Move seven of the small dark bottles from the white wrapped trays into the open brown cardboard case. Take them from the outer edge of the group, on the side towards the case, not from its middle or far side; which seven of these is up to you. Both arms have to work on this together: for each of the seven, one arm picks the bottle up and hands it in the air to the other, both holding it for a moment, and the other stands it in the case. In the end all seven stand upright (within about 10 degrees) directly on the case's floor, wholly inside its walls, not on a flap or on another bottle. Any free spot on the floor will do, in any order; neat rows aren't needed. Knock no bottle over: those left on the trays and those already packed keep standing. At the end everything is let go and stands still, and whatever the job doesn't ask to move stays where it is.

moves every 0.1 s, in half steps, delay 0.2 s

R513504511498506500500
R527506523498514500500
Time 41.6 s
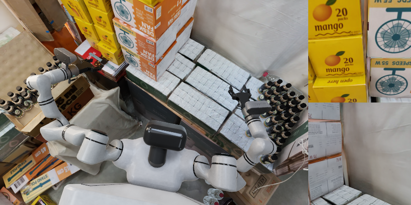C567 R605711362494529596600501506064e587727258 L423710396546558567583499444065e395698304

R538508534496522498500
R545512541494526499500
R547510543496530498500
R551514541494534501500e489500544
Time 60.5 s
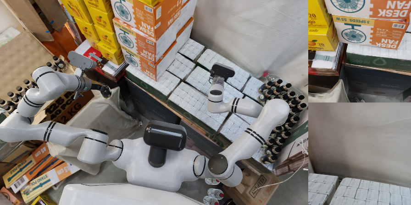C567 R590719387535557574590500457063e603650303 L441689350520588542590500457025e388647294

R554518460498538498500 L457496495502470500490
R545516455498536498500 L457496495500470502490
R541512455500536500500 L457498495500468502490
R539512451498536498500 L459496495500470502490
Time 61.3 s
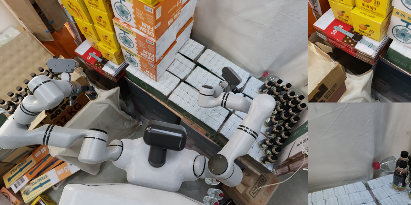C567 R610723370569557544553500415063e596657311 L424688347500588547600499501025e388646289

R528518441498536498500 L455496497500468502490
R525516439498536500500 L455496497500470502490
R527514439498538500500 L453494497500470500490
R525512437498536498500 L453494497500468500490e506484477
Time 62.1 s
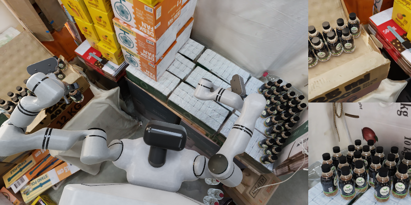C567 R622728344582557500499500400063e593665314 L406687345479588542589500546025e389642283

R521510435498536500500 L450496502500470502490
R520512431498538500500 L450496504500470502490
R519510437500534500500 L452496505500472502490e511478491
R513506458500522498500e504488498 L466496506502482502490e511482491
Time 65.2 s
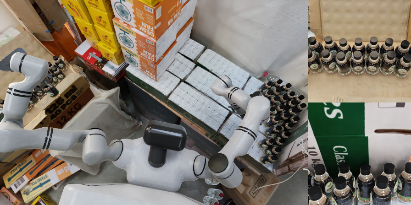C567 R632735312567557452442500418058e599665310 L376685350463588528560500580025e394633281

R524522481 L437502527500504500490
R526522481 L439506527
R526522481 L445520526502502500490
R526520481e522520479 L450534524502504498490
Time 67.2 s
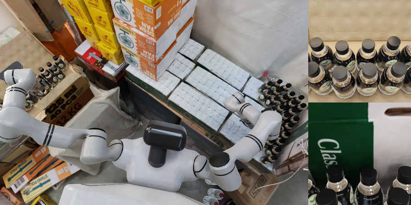C567 R650750299567557452442500419057e611674298 L353719360469590530564497576025e394634286

R506504495 L504514504500500498490
L502508502
Re503510494
Re502510496
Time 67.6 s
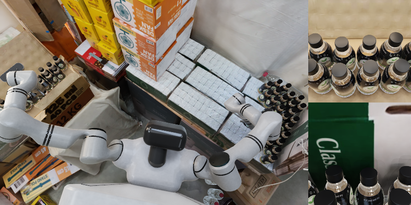C567 R651751299567557452442500419057e611675297 L353722359469590529564497577025e393635286

hold
hold
L502504502
L502508502
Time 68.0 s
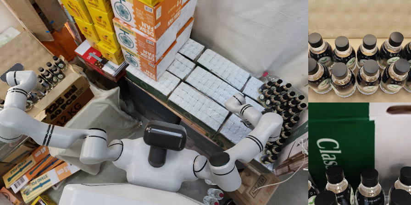C567 R652751299567557453442500419057e612676297 L353722359469591529564497577025e392636286

L502510500
L502510500
L500510500
L500512500
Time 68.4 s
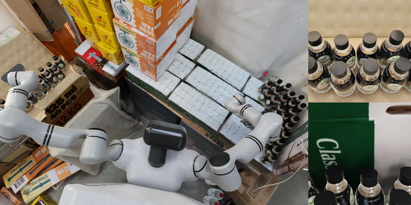C567 R652751299567557452442500419057e612676297 L353724359469591529564497577025e392637286

L500500500
L500500500500500500490
hold
hold
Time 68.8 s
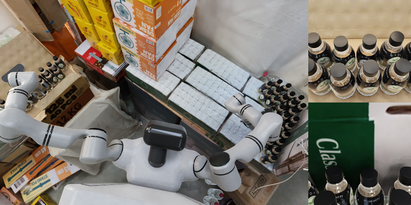C567 R652751299567557452442500419057e612676297 L352724360469590530564497577025e392637286

hold
R498500500500500500460 L500502500500500500521
R500500500500500500460 L500502500500500500521
R500500502500498500460 L502500500500500500517
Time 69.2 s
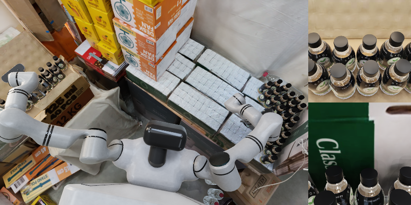C567 R651751299567557452442500419052e612676297 L352724360469590530564497577026e392637286

R500500502502500500460
R500500502502500500460
hold
hold
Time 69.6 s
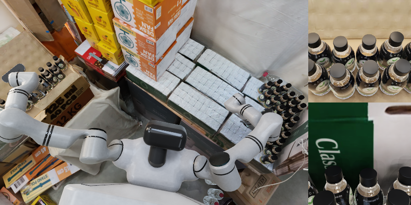C567 R651751298567557452442500419046e612676297 L352724360469590530564497576044e392637286

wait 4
R493484509500498500490 L504482498
R484466518500494500490 L509464495500502500500
R477456533500488498490 L517450492500508500500
R475456543500482498490 L525446489498512500500
R470462554500474498490 L526454485496512502500
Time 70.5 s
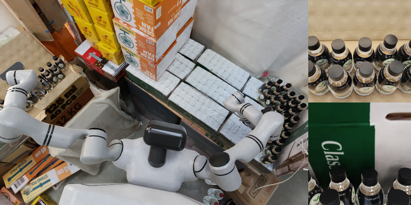C567 R649747301568558455445500417046e611673298 L355719361470590532566496575044e394633285

R470466558500470498490 L525470475494514503500
R471474562500468500490 L530476479496518500500
R473478563500466500490 L537474488500522500500
R473482565500464498490 L544476493500524500500
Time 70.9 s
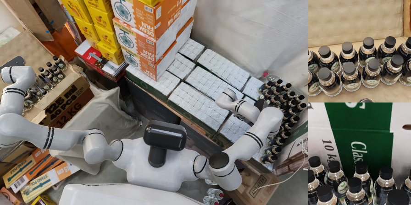C567 R643741312575558468461500408046e609669301 L362709360473590535575497566044e396631280

R471484566500464498490e480480520 L544480493500524500500
R471488566498462498490e482480518 L548482497500526500500
R471488568500460500490 L548484499500528500500
R471490568500462500490 L550486500500528500500
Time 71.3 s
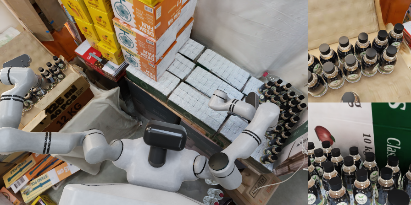C567 R638738324581557486483500401046e606667304 L371704359479590539585497553044e393635275

R473490567500462498490 L555486502500528500500
R472492570502460498490 L557488502500530500500
R469494568502460500490 L557490502502532500500
R469490566502462500490e509504491 L557490502502530500500
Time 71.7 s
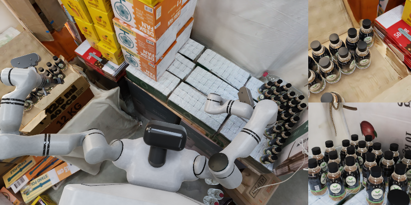C567 R631736340581557512515499401046e604664306 L383700359488590542595498531044e392637273

R467488564500462500490e513508489 L557488502500530498500
R466490558500462498490 L557488504500530500500
R464490558502462500490 L555488504502530500500
R462488559502462500490 L557488502502532500500
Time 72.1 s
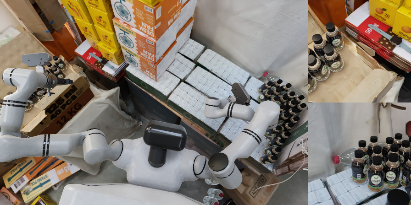C567 R623735353574558535543499410046e605663305 L395698359498590544600498509044e391639273

R460486559502462500490 L557488502500530500500
R456486555500462498490e516500482 L559488503500530500500
R456484553502462498490e520502478 L557490504500532500500
R455486547502464502490 L557490502500532500500
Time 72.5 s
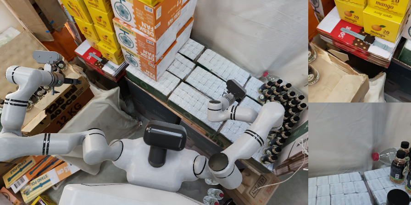C567 R614733366561558555567499426046e607661302 L406696360508590544599498487044e390639275

R453484546500464500490 L557488502502530500500
R449478546502466500490 L557488504502530500500
R444480542502466500490 L557490502500530500500
R442478539502466500490 L557486504500530500500
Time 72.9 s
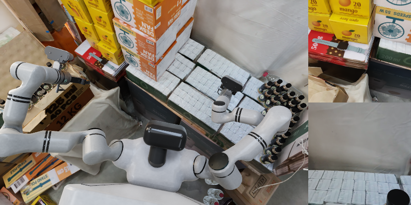C567 R605731374546558567583499444046e610659299 L417694360516589542594499467044e391638278

R440476537502466500490 L557486504502532500500
R437476529502464500490e514494478 L557488504502532500500e511484523
R436476525502464500490e515496476 L557488504502530498500
R439482513500464500490 L559484505502530498500
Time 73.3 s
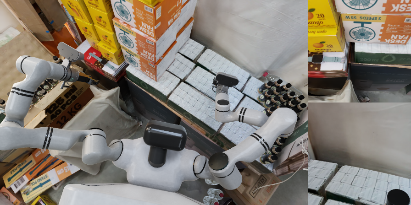C567 R591727383524558578596500471046e611655295 L430692360526590536583499444044e393634283

R437480509500462500490 L557486506502530500500
R438476503502462502490 L557486504502530502500
R439478499502464502490 L557488504500530500500
R441480493502464500490 L557488504500530500500
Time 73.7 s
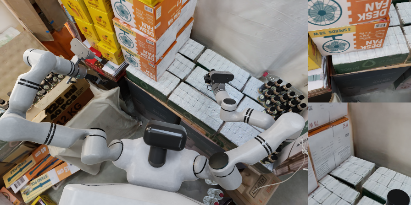C567 R576723385501558581600500499046e613652290 L442690361534589530568499426044e398628287

R438478489500462500490 L555490504500528500500
R438478485500462500490 L553492502500528500500
R438474483502464500490e496476486 L551494502500528500500
R437478479502464500490e491474491 L552494500500528500500
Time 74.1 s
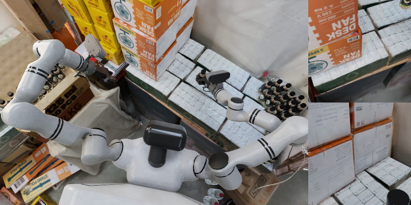C567 R562720383478558578596500527046e614647286 L454687361541589522549499413044e409619292

R437478477500464504490 L554496500498528502500
R439476473502464502490 L554498500498528502500
R435468473504464502490 L554498498498528500500
R434472471502462500490 L552500498498528500500
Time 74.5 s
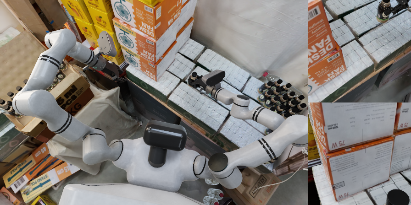C567 R551718378460559570587500549046e612641285 L464686361545588514531500405044e417615298

R434472471502462500490 L552500500500528500500
R436482465505458493490 L552502498500528500500
R436486467504462498490 L554504498498528502500
R436484471502464500490 L554506498498526502500
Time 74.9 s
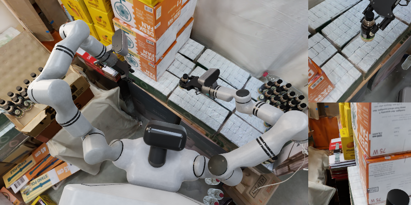C567 R536712370440558556569501572046e606634287 L477685361547588504508500400044e427614307

R434484471500466500490 L554510496500526500500
R432484471500468500490 L552512496500524500500
R433484473500468500490 L554512496498524500500
R435484479500472500490 L550516494498520500500
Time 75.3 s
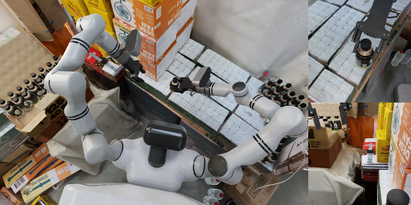C567 R525710365430557542551500586046e604634290 L487686361547588496490500400044e435616314

R444488486502480500490 L540520494500514502500
R454492489502484500490 L530516497500512502500
R463492494500488500490 L526512499502510500500
R470492499500492500490 L520516496
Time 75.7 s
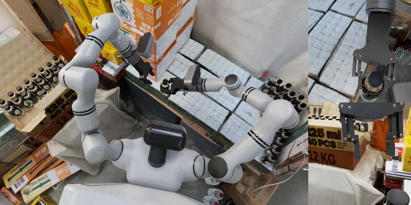C567 R511707360423557527533500594046e599634297 L498689360545588488476500403044e443619320

R474494501 L516512498500504500500
R480496500500496500490 L516508498
R484496502e497508508 L512508499
R488498503 L510508499
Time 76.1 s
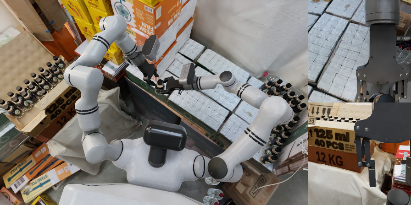C567 R506705359421558523528500596046e596634300 L502691359545588487472500404044e445620321

R491498505 L510510497500502500500
R493498507 L510510497
R492498505 L508508499
R496498504 L504504500
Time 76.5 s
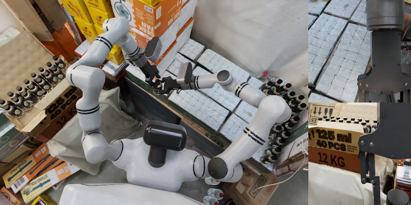C567 R503705359421558522527501596046e595635301 L504694359545588486471499404044e447620322

R498498504
hold
hold
hold
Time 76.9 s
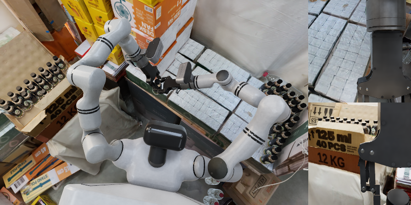C567 R503705359421558522527501596046e595635301 L505695358544588486471499404044e447620322

L500498502502502500460
L500498502502502500460
L500498502500500500469
L500498500500500500476
L500500500500500500476
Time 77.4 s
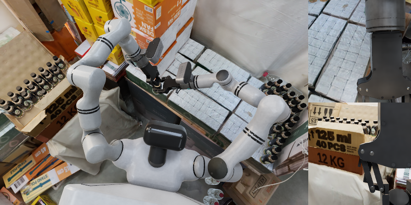C567 R503705359421558522527500596046e595635302 L505694359545588486470500405025e447620322

L500500500500500500476
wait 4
R502500500500498500519
R502500500500498500519
R520502496500502500516 L486498502500498500490
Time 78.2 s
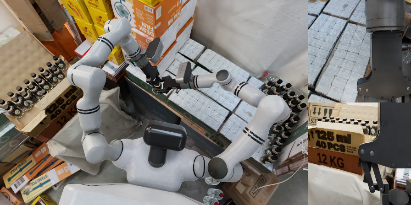C567 R503705360421557522527500596046e595635301 L505694359544588486470500405025e447620322

R535502490 L472498505500496500490
R554502498500510500500 L455496509500490500490
R565504503500516500500 L445496510500484500490
R568506515500524500500 L439494511500476500490
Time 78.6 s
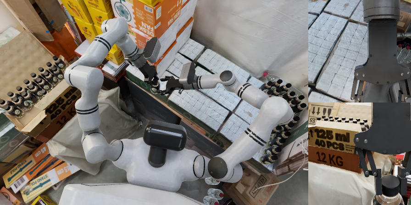C567 R508705359422557523529500596063e597635299 L501694359545588486472500404025e444620321

R569506524500530500500 L439492509502472500490
R566506529500534500500 L440490507502472498490
R562508533500538500500 L440490507502470498490
R558510536500538500500 L440490507502466500490
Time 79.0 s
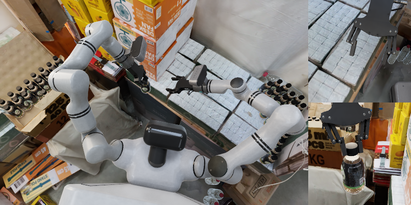C567 R521706363427557537546500589063e603634291 L489694360546589493488499401025e435617315

R554510536500538500500 L444488504504466500490
R550510537500538500500 L448488504504468498490
R546508537500538500500 L450490502502468498490
R546508535500536500500 L450490502502466500490
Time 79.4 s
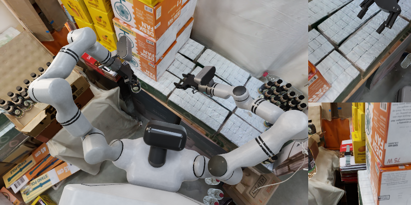C567 R533708371440557556569500573063e605632287 L477693360546589505513499401025e425615306

R544508533500536498500 L452490501504468500490
R546512533500536498500 L454488503504470500490
R544512529498538502500 L454488501504468498490
R545512527498536500500 L456490501504468498490
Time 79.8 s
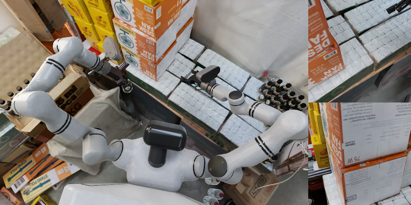C567 R542709378456557570584499554063e604632287 L467692360544589515535499406025e417615297

R547514523498536500500 L456490501504470500490
R547512521500536500500e511538525 L456490501502470500490
R548514517500534500500e515548526 L456492499502470500490
R563528509494540503500 L458492499502470500490
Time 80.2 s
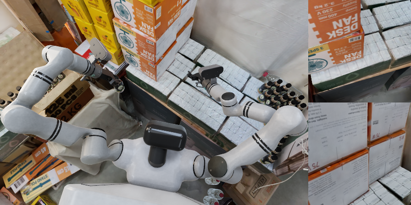C567 R553712385478557579596500527063e603633291 L457690360538589526557499418025e406621290

R560520511498538500500 L458492499502470500490
R554510512500536500500e497538530 L456494499502468500490
R557512508500534498500e499544530 L453496497502468500490
R566522501498538500500 L451496497502468500490
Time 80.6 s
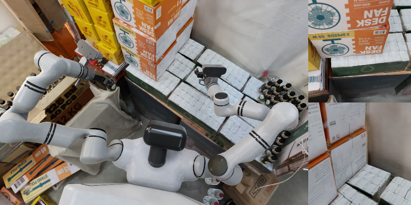C567 R565714388500557582600500500063e603640297 L448689359531589534575499434025e397630287

R564520499498536500500 L451498497500468500490
R560514497498534500500 L452498499500468500490
R563514491500536500500e493530523 L452498499500468502490
R561514485500536500500e493534523 L452496499500466502490
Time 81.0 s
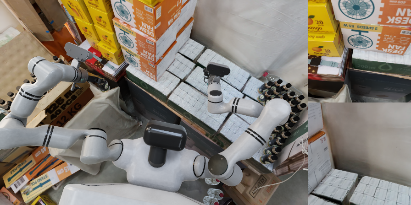C567 R580717389525557578595500470063e602647303 L437688359521588542590499457025e392636285

R558520477498536500500 L451496497500466500490
R555516474498536500500 L449498498500468500490
R553514474500536500500 L450498500500468502490
R553514470500538500500 L450496500500466502490
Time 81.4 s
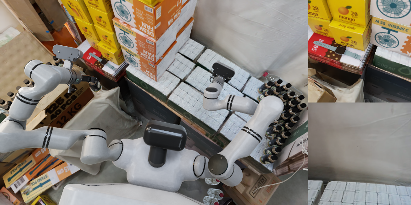C567 R594719386545557568583500445063e599652307 L427687358510588546598499481025e391638284

R549514466498536500500 L450496500500466500490
R546514465498536500500 L450496500500468500490
R548514462500536500500e491530513 L448496502500468502490
R546514461500536500500e493532511 L448496502500466502490
